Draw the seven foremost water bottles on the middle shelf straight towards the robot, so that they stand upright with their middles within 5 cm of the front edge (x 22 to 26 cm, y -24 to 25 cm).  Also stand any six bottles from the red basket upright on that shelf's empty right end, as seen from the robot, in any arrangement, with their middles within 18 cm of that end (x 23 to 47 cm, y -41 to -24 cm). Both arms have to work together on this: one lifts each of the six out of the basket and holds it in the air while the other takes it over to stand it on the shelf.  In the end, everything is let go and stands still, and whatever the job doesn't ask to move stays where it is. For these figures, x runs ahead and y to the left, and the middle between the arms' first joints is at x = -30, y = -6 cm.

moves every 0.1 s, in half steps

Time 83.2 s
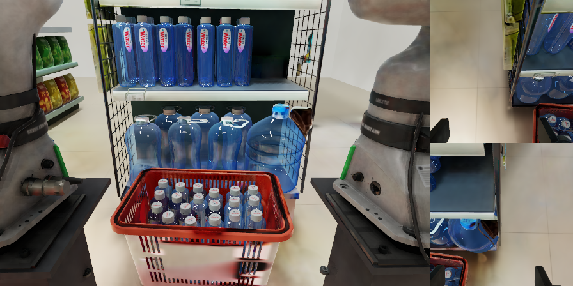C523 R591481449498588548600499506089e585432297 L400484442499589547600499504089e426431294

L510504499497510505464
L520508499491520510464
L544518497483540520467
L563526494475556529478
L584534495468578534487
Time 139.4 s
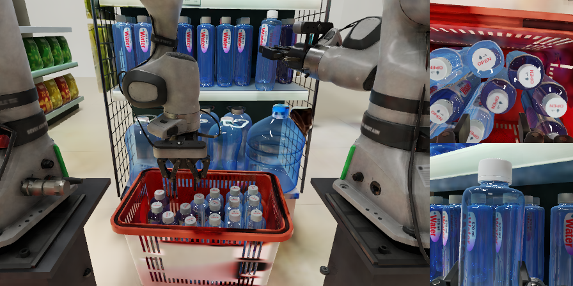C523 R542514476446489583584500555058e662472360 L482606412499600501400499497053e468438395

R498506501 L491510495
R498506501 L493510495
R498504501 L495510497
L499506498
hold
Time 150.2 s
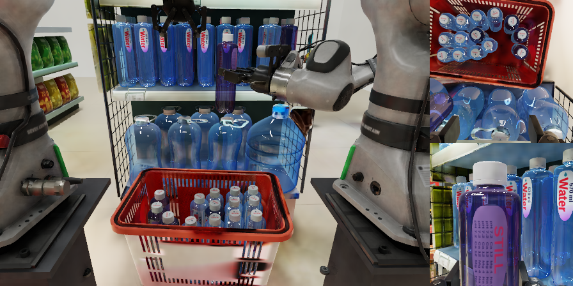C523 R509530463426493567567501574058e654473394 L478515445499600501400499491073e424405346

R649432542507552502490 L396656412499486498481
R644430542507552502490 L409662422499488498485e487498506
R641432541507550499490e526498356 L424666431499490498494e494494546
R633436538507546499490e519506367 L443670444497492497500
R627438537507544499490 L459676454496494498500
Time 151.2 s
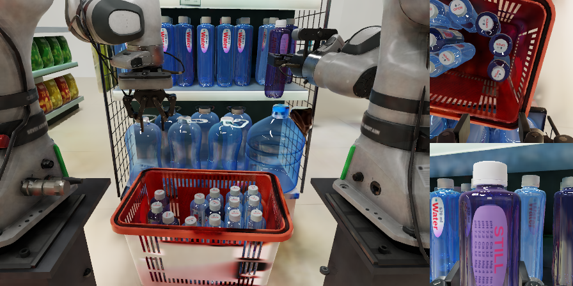C523 R550520476464493593593501536058e661470358 L458572431500600505402501483053e428410379

R500464500508504501490 L505708488487496497500e625644719
R500464500507504502490 L500704487488498502500
R501464502507504502490e507552471 L494694489491500505500
R501468502507504502490e507554468 L489656493494500508500
R501476502505504503490 L485622497495500507500
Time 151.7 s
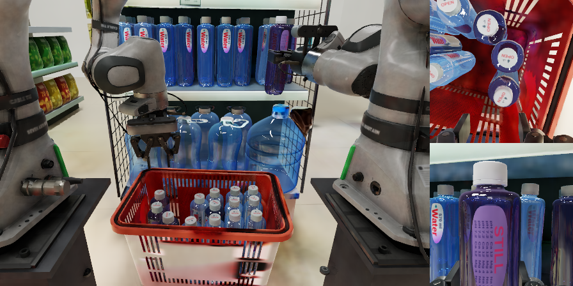C523 R550517477465491593594499535058e662473356 L461599429503600501402503482053e445430406

R500486500 L482580500497500505500
R497496500 L480550501497500505500
R496506498 L479530499498498507500
R496512498 L479522497
R497514497 L478520492497498505500
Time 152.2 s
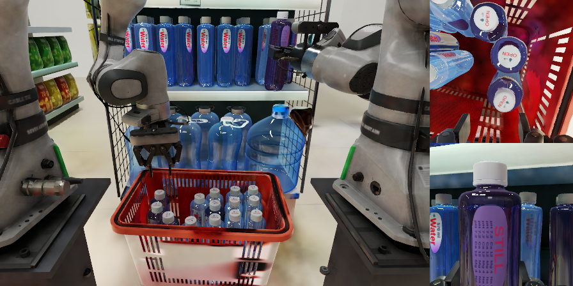C523 R550514477466489593594500534058e662478354 L461605430502600501402502482053e450436410

R499512498 L477520491497498505500
R500508500 L478520489
R498506501 L485516492
R498504501 L493510495
R498504501 L500504500
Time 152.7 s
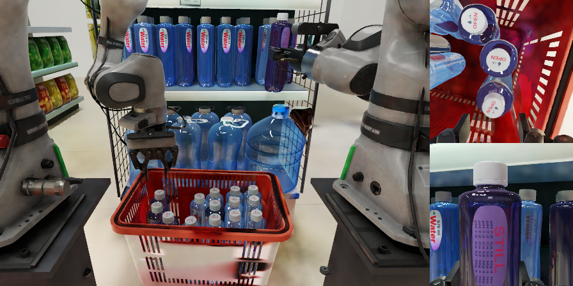C523 R550515476466489594594501534058e662478354 L458608429500600499402500481053e451438411

R498504501
L503498503
hold
hold
hold
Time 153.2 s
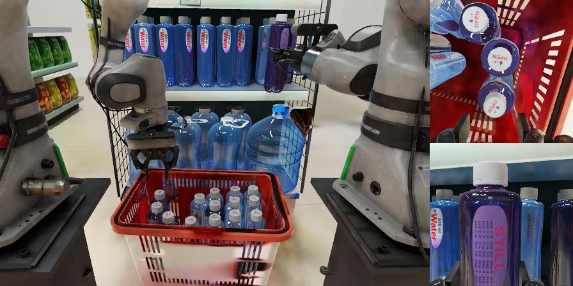C523 R550516477466490593594500534058e662478354 L459608429500600499402500481053e451439411

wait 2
R502496499
R500496500
R509494514501506502490 L500510500
R515492527501512502490 L500524500
R529494554501524502490 L503554503
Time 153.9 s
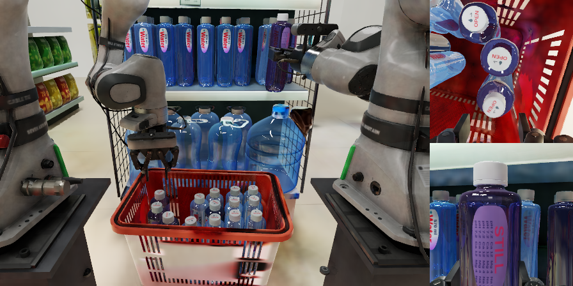C523 R552515478469489594595500532058e662478356 L458609429500600499402499481053e452440412

R538498577498534501490 L505584506
R544504594497540500490 L506592508
R543506599496542498490 L505592506
R541508593497542500490 L504578505
R542510588496540501490e492560584 L504562505
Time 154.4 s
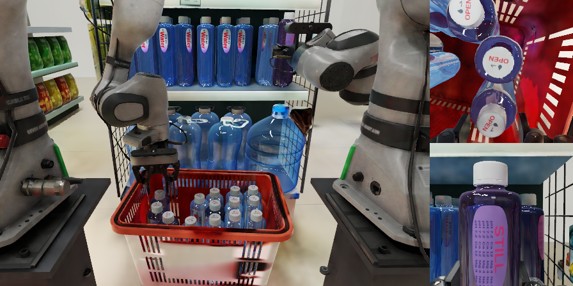C523 R561514493492487599600500508058e662481369 L458621429499600499402499481053e457451416

R543512576494536499490e489550574 L505542506
R543512568494534499490 L505524506
R547510563493532498490 L505514506
R548506561496532498490e487532553 L504508505
R543504555496528498490e487526547 L504506502
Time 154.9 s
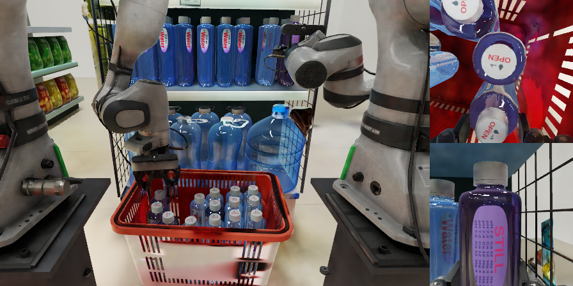C523 R569515504512488599599502488058e660486380 L459625430499600499402499481053e458456417

R535502552495524497490 L503506500
R521500537495516497490 L500506500502500499460
R510496525495510497490 L500504500502500499460
R507504515496506495490e496504514 L500504500500500500460
R505510509496504495490e496502511 L500502500500500500461
